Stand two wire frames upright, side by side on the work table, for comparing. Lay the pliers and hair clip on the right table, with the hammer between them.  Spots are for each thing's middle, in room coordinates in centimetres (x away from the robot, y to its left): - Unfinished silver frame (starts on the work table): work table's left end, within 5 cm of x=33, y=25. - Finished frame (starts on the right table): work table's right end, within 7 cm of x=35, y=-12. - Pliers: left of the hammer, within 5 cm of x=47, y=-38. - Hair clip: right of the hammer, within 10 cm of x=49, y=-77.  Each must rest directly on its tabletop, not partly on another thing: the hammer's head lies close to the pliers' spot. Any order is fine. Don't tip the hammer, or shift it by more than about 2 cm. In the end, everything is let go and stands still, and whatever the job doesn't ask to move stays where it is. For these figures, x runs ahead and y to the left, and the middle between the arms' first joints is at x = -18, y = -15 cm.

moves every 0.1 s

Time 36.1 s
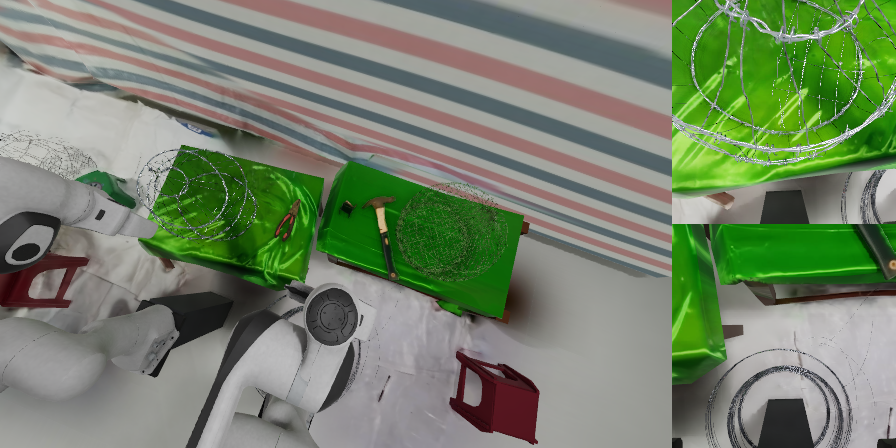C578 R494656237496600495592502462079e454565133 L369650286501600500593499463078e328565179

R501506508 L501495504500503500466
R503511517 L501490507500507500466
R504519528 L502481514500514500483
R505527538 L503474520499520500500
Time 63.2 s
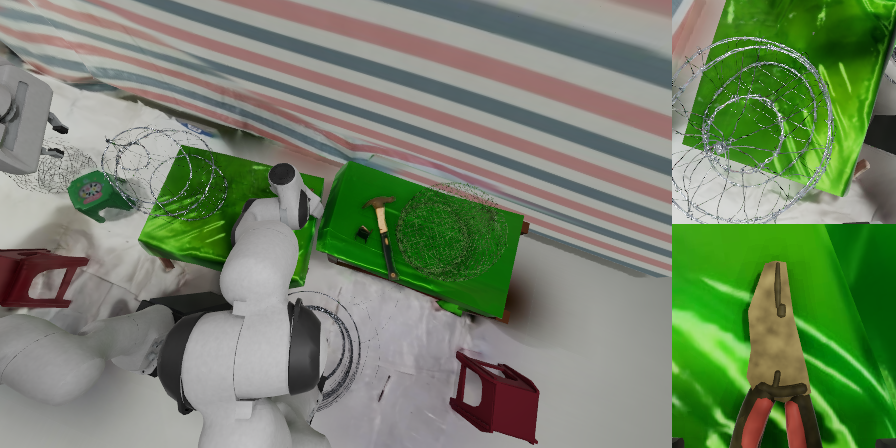C578 R464716318501600501586500449077e467591227 L346620325500600500507500400045e330559206

R504519509
R501517506
R500512504
R500510504
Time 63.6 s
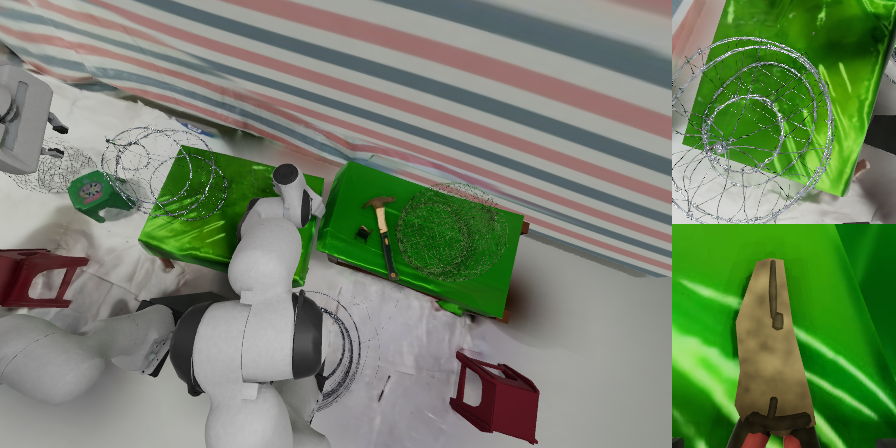C578 R465722320501600500586499448077e468595230 L346620325500600500507500400045e330559206

R500508503
R500507503
R500506503
R500506503
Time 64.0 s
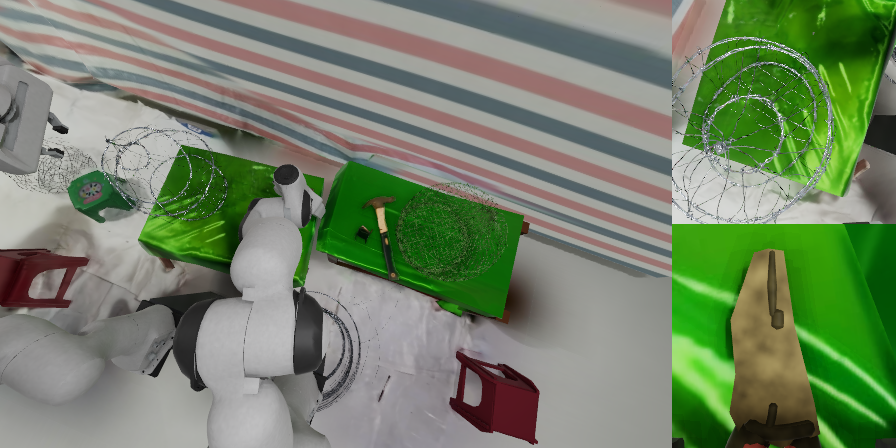C578 R465724320501600499586499448077e468597231 L346620325500600500507500400045e330559206

R500505503
R500505504
R500504504
R500502504
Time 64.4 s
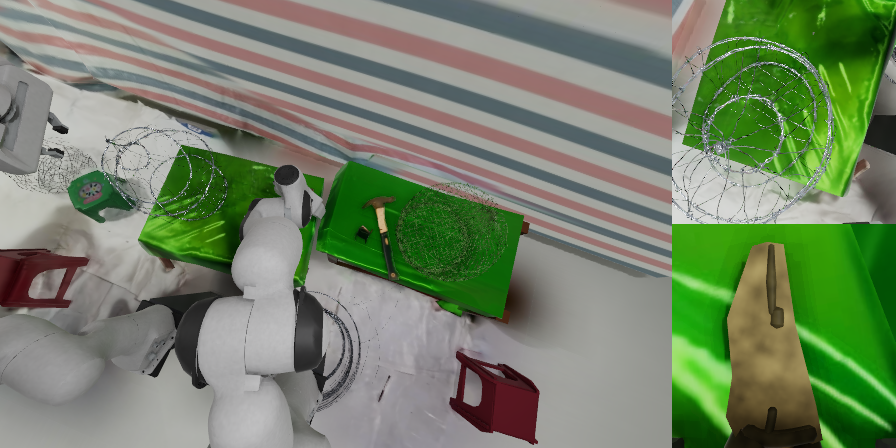C578 R465725320501600498586499448077e468597231 L346620325500600500507500400045e330559206

R500502504
R500501504
R500501503
hold
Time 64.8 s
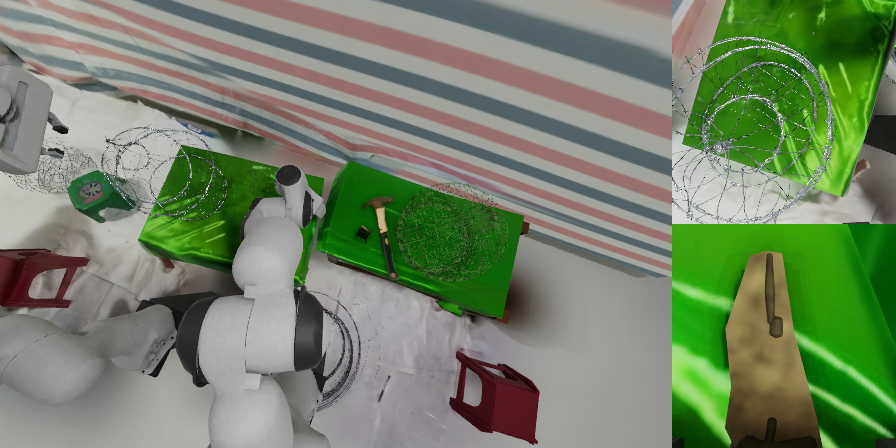C578 R466725321499600500585500448077e468598231 L346620325500600500507500400045e330559206

hold
hold
hold
hold
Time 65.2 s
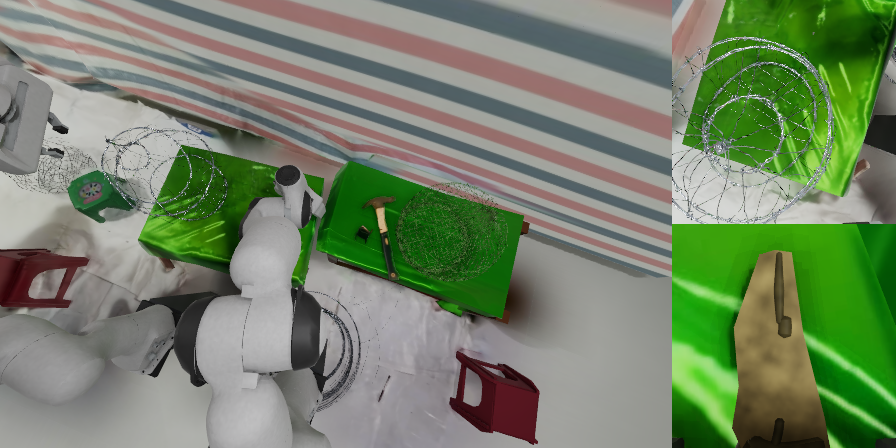C578 R465725321500600500586500449077e467598231 L346620325500600500507500400045e330559206

hold
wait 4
R500500499500501500493
R500500499500501500493
R500500499500501500486
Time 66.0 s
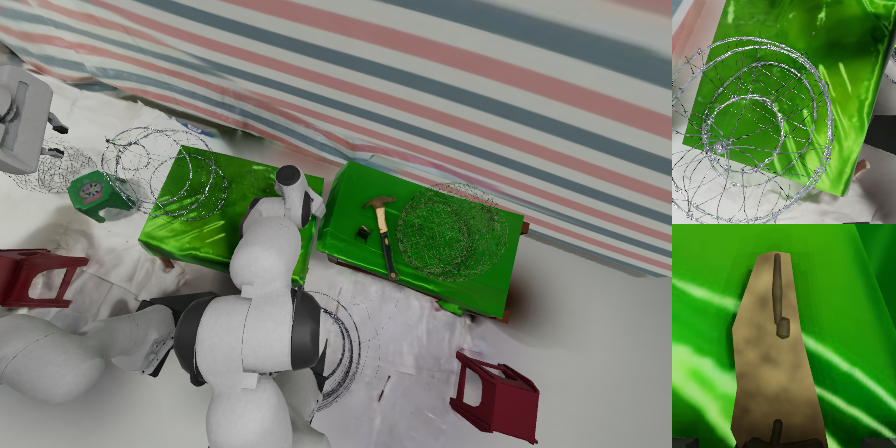C578 R465725321500600500586500449065e467598231 L346620325500600500507500400045e330559206

R500500499500501500486
R500500499500501500493
R500500499500500500486
R500500499499500500486
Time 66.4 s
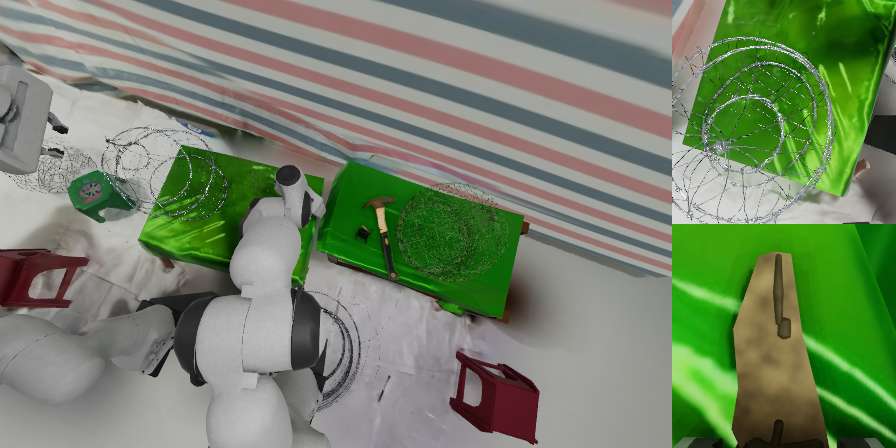C578 R465725321499600500586500449046e467598231 L346620325500600500507500400045e330559206

R500500499499500500486
R500500499499500500486
R500500499499500500493
R500500499499500500493
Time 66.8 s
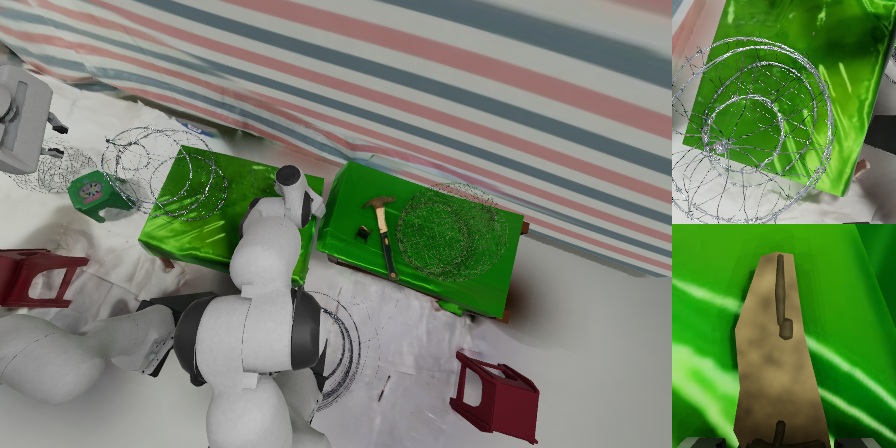C578 R465726321499600500586501449044e467598231 L346620325500600500507500400045e330559206

R500492499499500500493
R500484499
R506471499
R511458498
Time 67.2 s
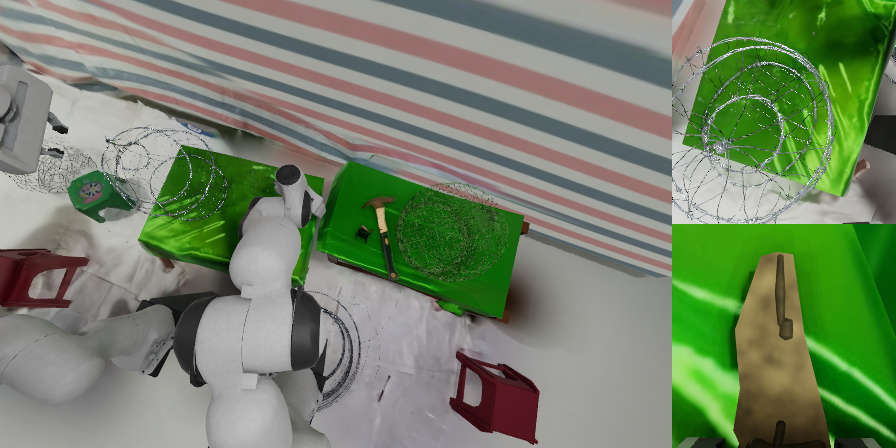C578 R465724321500600500586500448044e467597231 L346620325500600500507500400045e330559206

R514454498
R515456496
R511468494
R506479492
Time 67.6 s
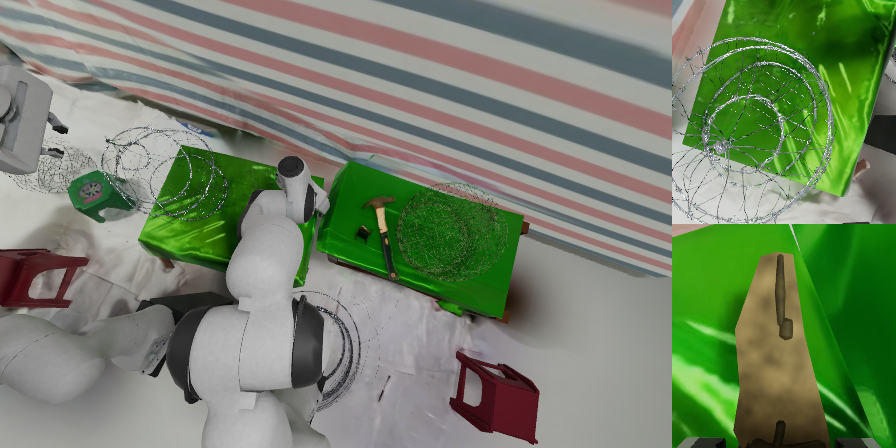C578 R469715323500600500585500447044e468593228 L346620325500600500507500400045e330559206

R502488491
R500491492
R500491493
R500490494
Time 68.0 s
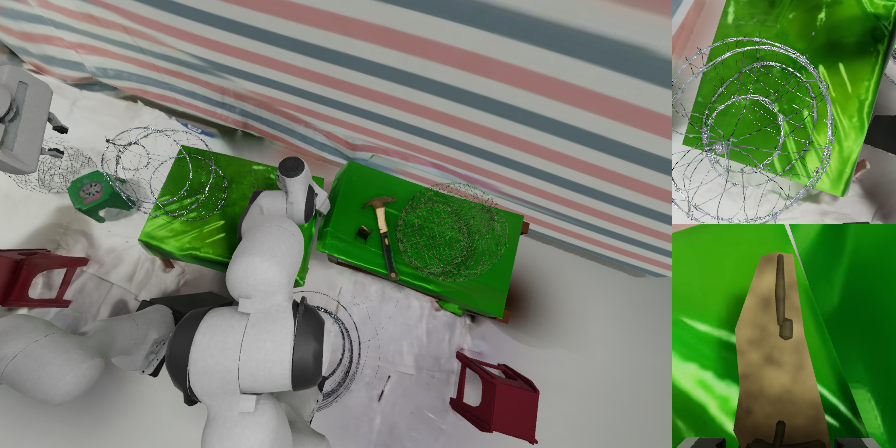C578 R470715322500600500585500448044e468592227 L346620325501600500507500400045e330559206

R500489494
R500490495
R500493496
R500497498
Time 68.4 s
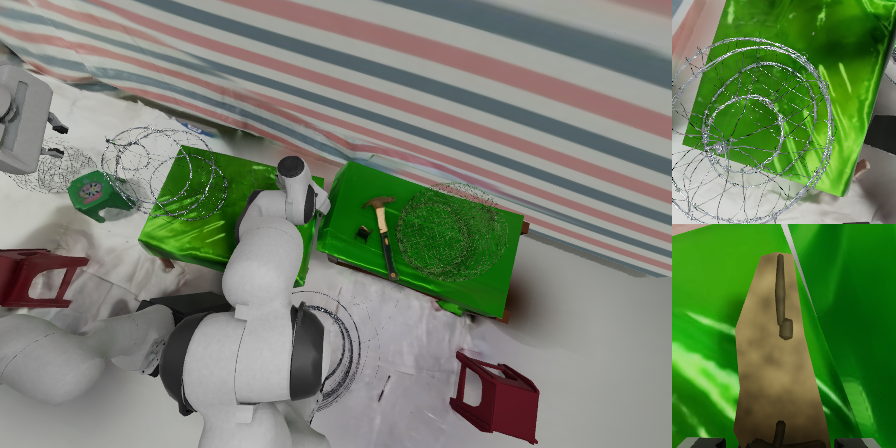C578 R470712320500600499586500449044e468590226 L346620325501600500507500400045e330559206

hold
R499503501
R499503502
R499503502
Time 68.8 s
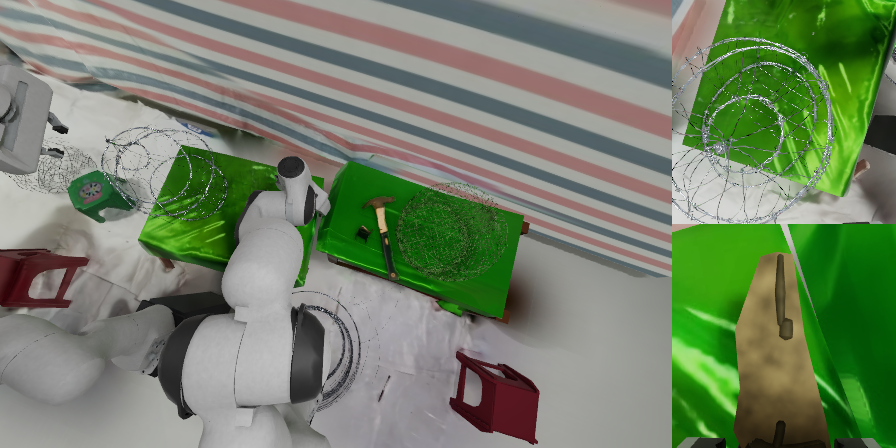C578 R470712320499600499586500449044e469590225 L346620325501600500507500400045e330559206

R500503503
R500503503
R500503503
R500503503
R500503503
R510502502
R519500501
R532499500
R541498499
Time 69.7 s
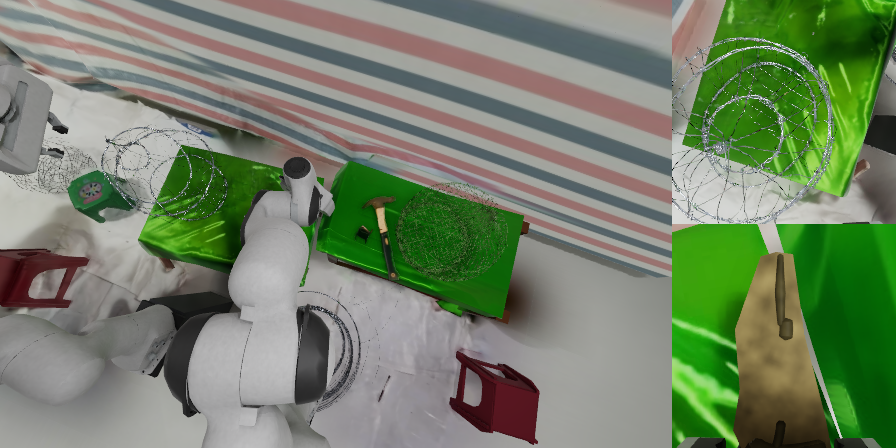C578 R475712319499600499586500448044e471590225 L346620325501600500507500400045e330559206

R545497498
R546496498501499500490
R545495498
R544495498
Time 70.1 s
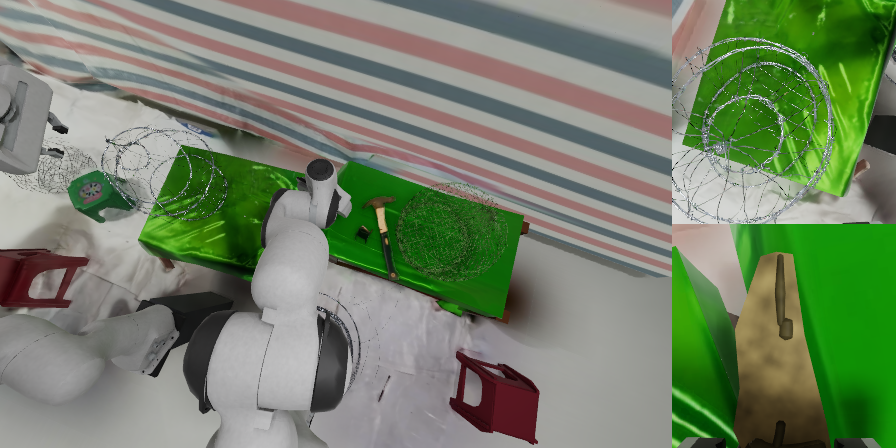C578 R489712318499600499586501449044e477590225 L346620325501600500507500400045e330559206

R543494498
R543494497501499499490
R543496497
R544497497500498499490
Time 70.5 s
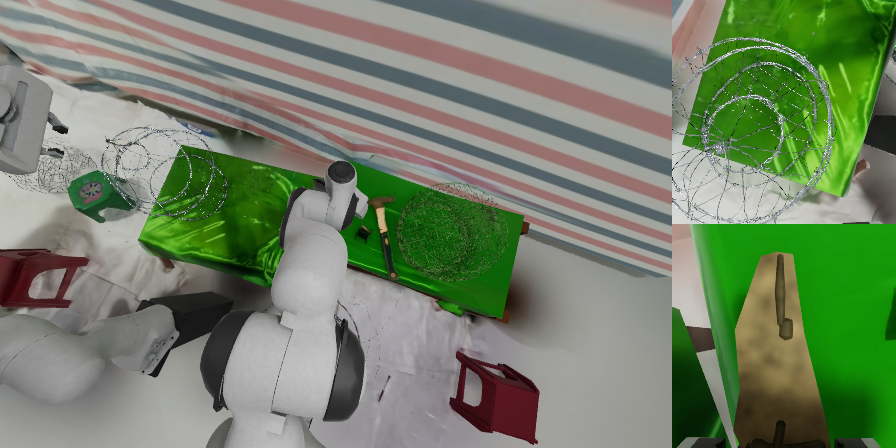C578 R503711317499600500586501449044e482590224 L346620325501600500507500400045e330559206

R530498499
R522509500
R514517502
R510522502
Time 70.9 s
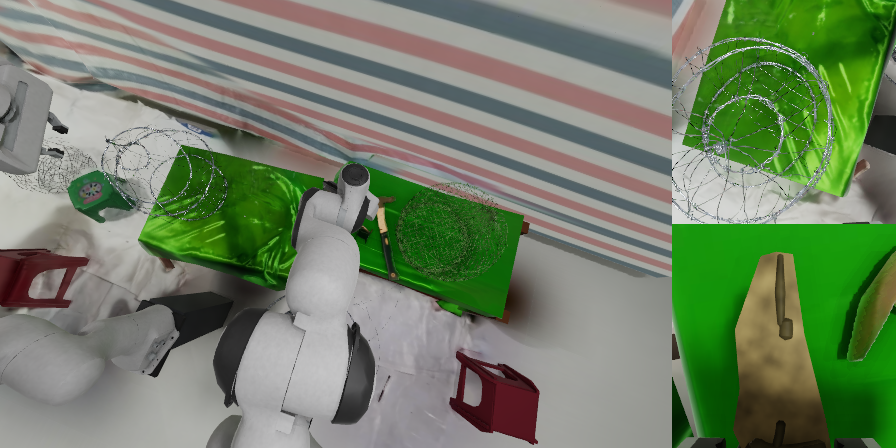C578 R510713315499600500587501450044e485591224 L346620325501600500507500400045e330559206

R507523504
R506521505
R505517506
R504512506
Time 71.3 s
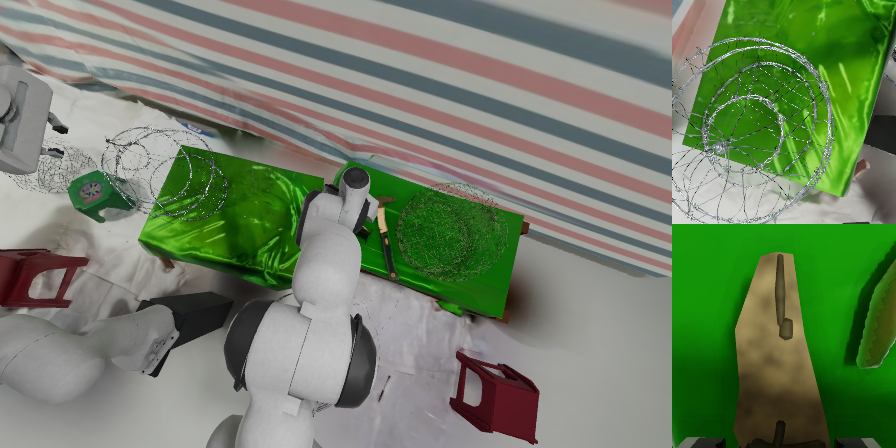C578 R510719315498600498587501450044e486595226 L346620325501600500507500400045e330559206

R504510505
R504509505
R504507505
R504507505
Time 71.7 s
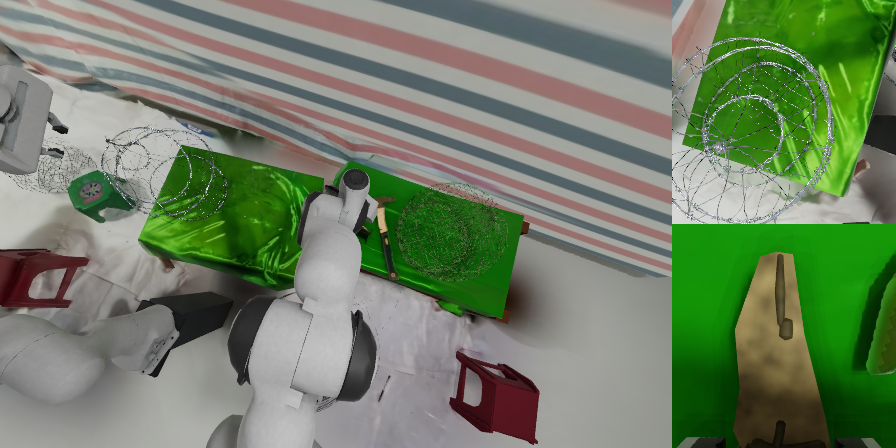C578 R510722315498600498587501450044e486597227 L346620325501600500507500400045e330559206

R504507505
R504506505
R504505504
R504503504
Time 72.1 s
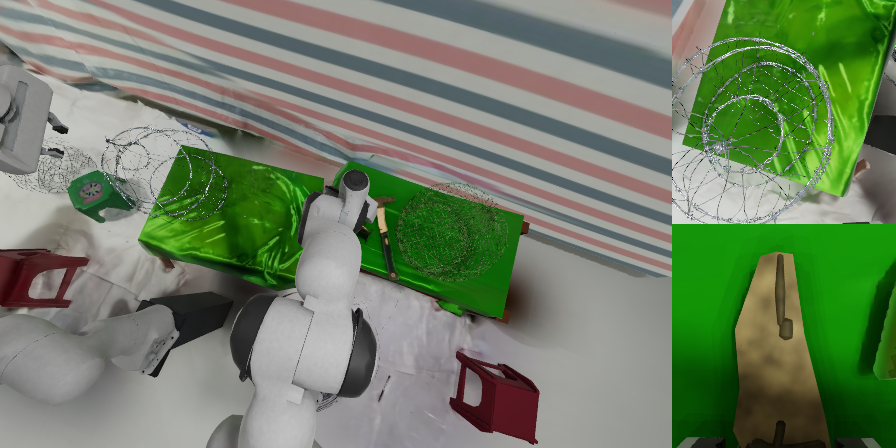C578 R510723315498600498587501450044e486598228 L346620325501600500507500400045e330559206

R504502504
R504501504502500499514
R504500504502500499513
R503500504501500499512
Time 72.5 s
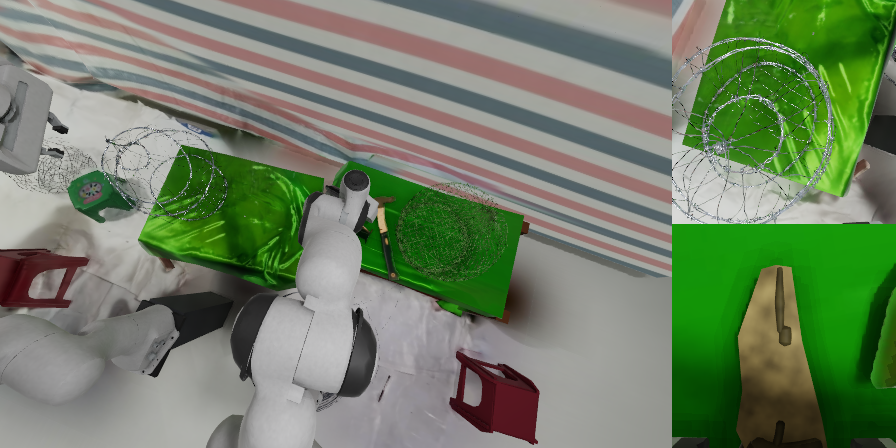C578 R511723316498600499587501450057e486598228 L346620325501600500507500400045e330559206

R502502502
R500503500
R499504499
R498503500
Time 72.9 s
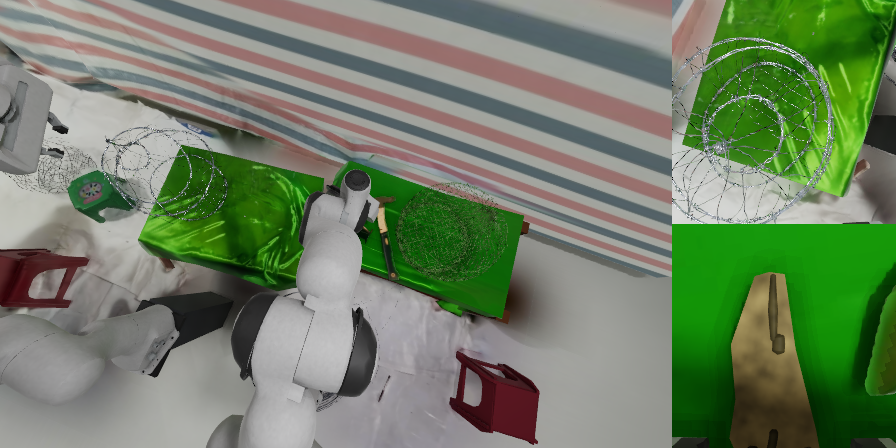C578 R512723316499600500587501450057e486598228 L346620325501600500507500400045e330559206

R498502500
hold
hold
hold
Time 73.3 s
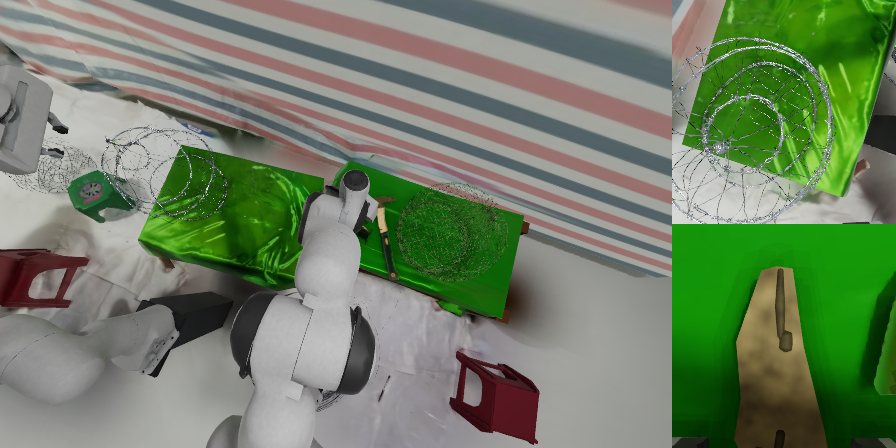C578 R511724316499600500587501450057e486598228 L346620325501600500507500400045e330559206

hold
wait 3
R500489499 L510504499500500498532
R500478499 L520507497500501497532
R504467488501501501521 L531511495500501496519
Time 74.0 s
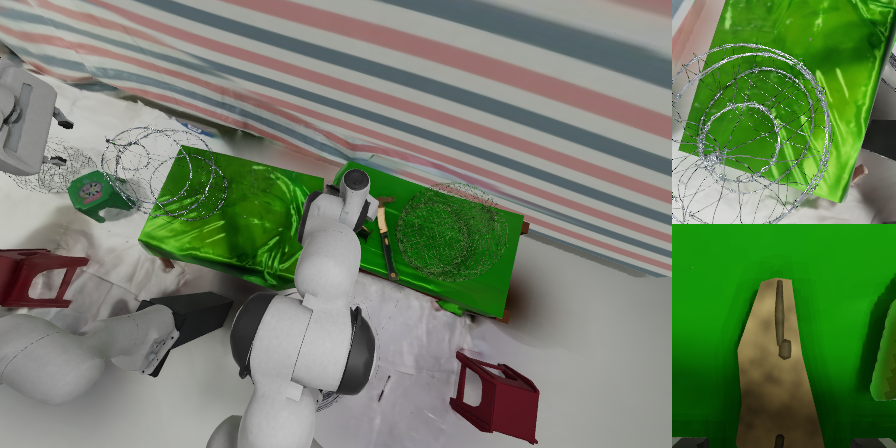C578 R512722317499600501587501450061e486597228 L348621324503600499507498400078e330559206

R507459477502503502521 L539514495501501495500
R506464473501502502512 L532511496501500496500
R509470460501503504500 L534512496501499496500
R510477452502504505500 L537513495501498496500
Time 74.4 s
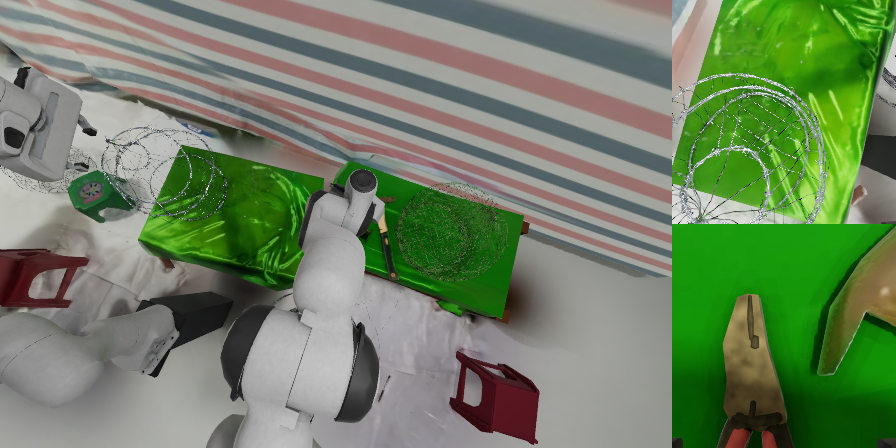C578 R515714313498600503585503447078e487591223 L358624322508600497503497400077e330559206

R511482446503505506500 L543514495502498495500
R511483443504505506500 L547516494501498495500
R510483442505505506500 L548517494501498495500
R509481443505505505500 L547517494501498495500
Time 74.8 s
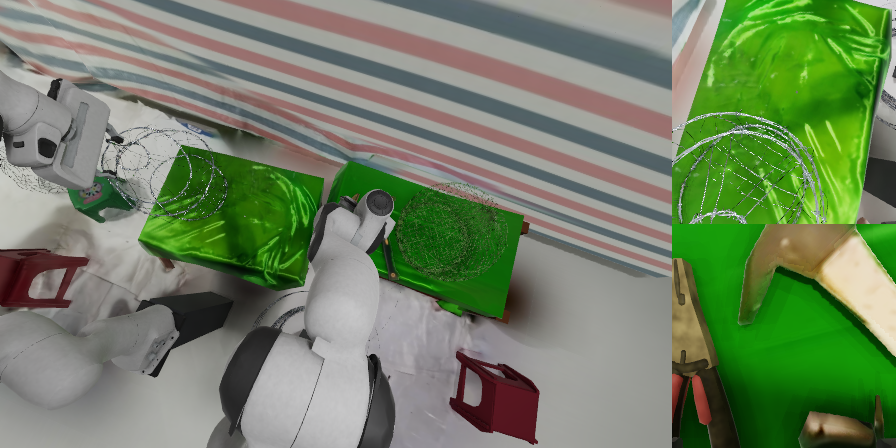C578 R521711300493599507580510442078e490584215 L371628320515599497501497400077e330559207

R508480444505505505500 L547518495501498495500
R507480444505505505500 L547519496501498495500
R507480445505504505500 L547520497500498495500
R507481445505504505500 L548520499500498496500
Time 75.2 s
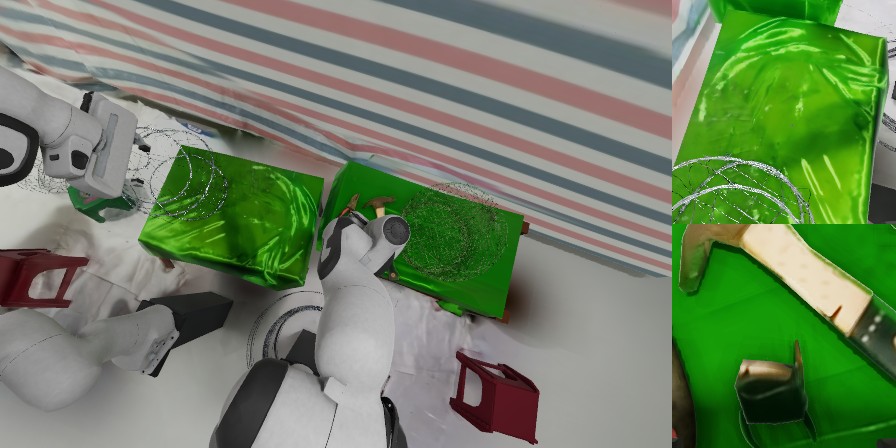C578 R526708287488598513576518437078e492578206 L384633316522597497499498400077e331559208

R508481445505504504500 L548521499500498496500
R508481445505505504500 L549521500500498496500
R508481446505505504500 L549521499500498495500
R508482447505504504500 L549521499500498495500
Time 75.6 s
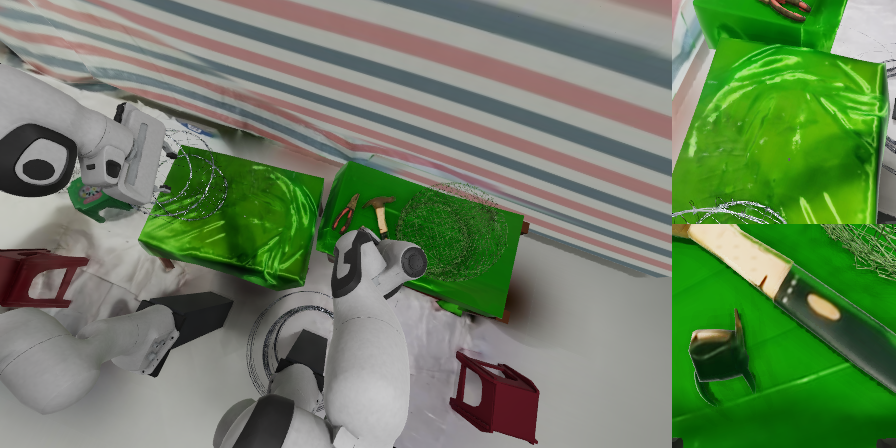C578 R532705273484597520570526433078e494573197 L398638314528596497498497400077e334559211

R509482448505504504500 L549521499500498495500
R510482449504505504500 L549521498500498496500
R511483450504505505500 L549521498499498496500
R512483451504505506500 L550521498499499495500
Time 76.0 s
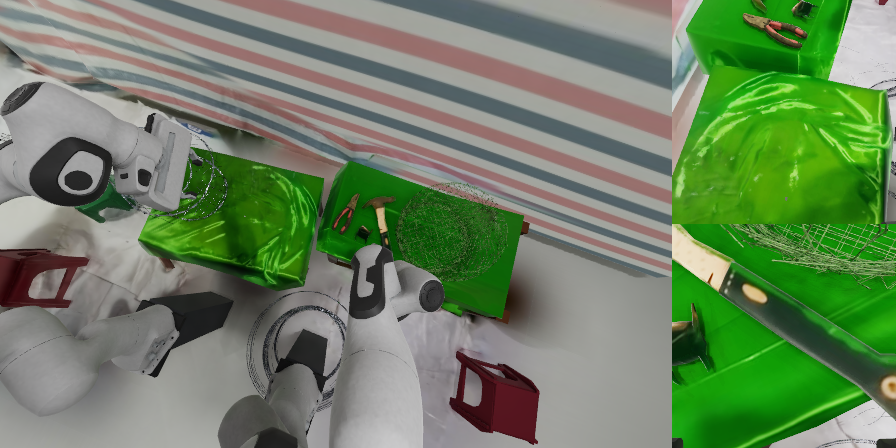C578 R538702260482595526564532430078e493569189 L411642312535594496497497400077e338559214

R514483453505505506500 L550521499500499495500
R516483455505505507500 L550521500500499495500
R518484457506505507500 L551521500500500495500
R520485459506505507500 L551521500500501495500
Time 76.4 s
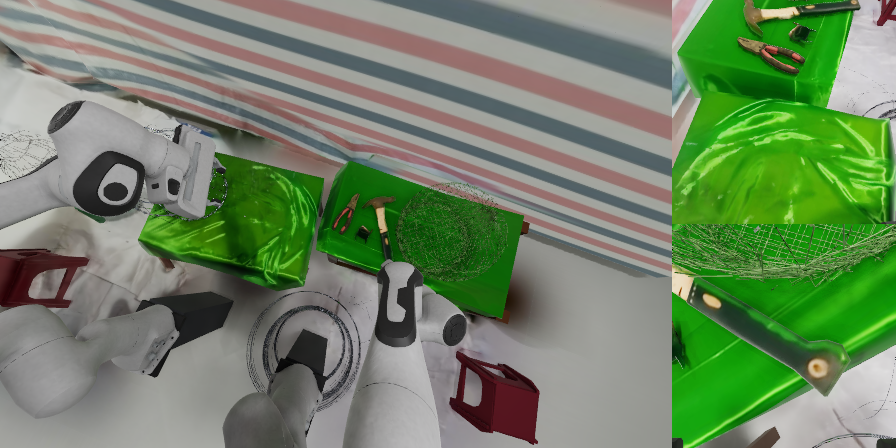C578 R547699248479592533556539427078e493567183 L425647309540591495497496400077e343559218

R523486461506505507500 L552520502500501495500
R525486464506506508500 L553520503501502495500
R528486469507506508500 L554520503501502494500
R531487473508506508500 L555521503501502494500
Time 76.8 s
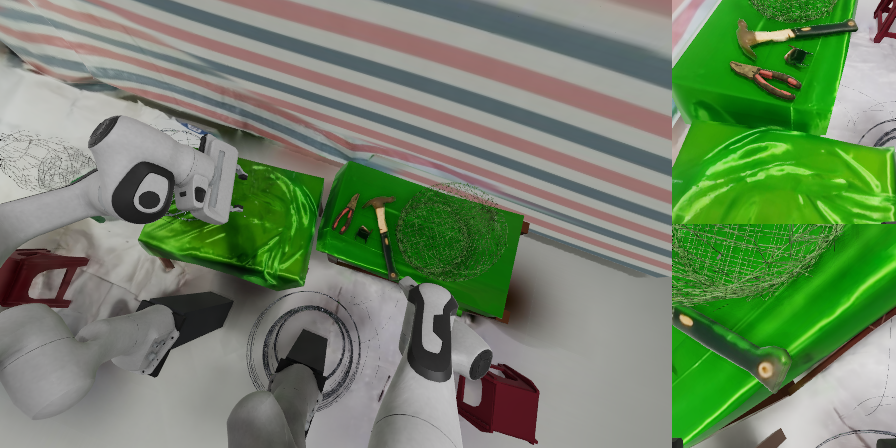C578 R556696237477589540548547425078e495567179 L438652306546589495496496400077e350561222

R534488477508506508500 L555522502500502494500
R535491479508506508500 L555522502500502494500
R538495483508506508500 L555522502500502494500
R540499485508506509500 L556521502501502494500
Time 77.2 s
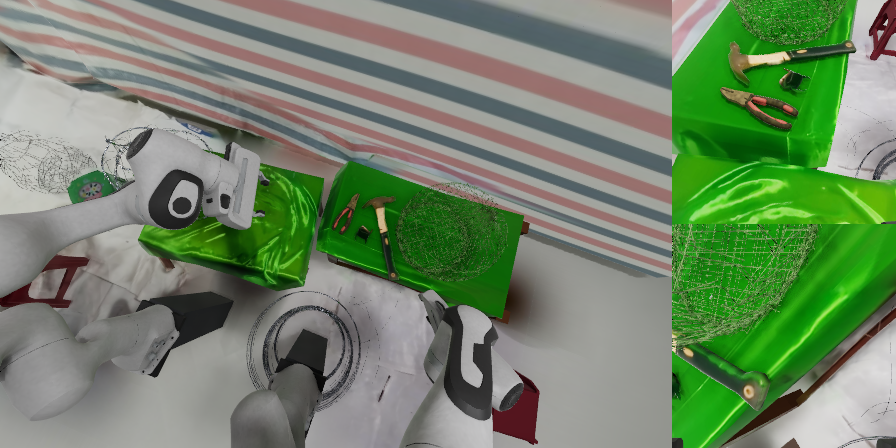C578 R568692230476584549538554425078e499568176 L451657304552585493494496400077e357563227

R542502487508505509500 L556521502501502494500
R543503489508505509500 L556522501501501494500
R544503490508505509500 L557522501500501494500
R545502492508506509500 L557523501500501494500
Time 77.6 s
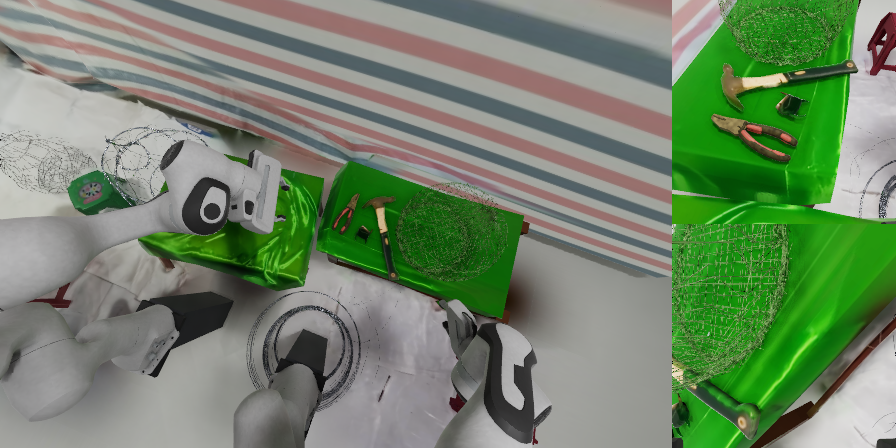C578 R582692226475579556529562427078e508572175 L464661302557582493492496400077e365566231

R545502492508506509500 L557523501500502493500
R545501493508507509500 L557523501501502493500
R546500496507507510500 L557523501501502493500
R546500498507508511500 L557523500500501493500
